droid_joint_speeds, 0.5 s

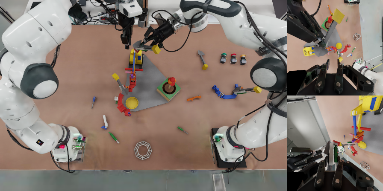R joints 17 23 16 -94 66 105 2, 450 19 379, -45 81 -38, -22 -51 -83, 36. L joints -36 24 -7 -66 -8 76 58, 433 106 418, -31 1 -95, -94 18 30, 29. Camera -83 20 1058, 34 0 -94, 0 -100 0

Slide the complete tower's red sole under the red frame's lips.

[0.09, 0.01, 0.00, 0.14, -0.34, -0.14, -0.09, 1.00, 0.18, -0.16, 0.16, -0.75, -0.22, 0.10, -0.15, 0.67]
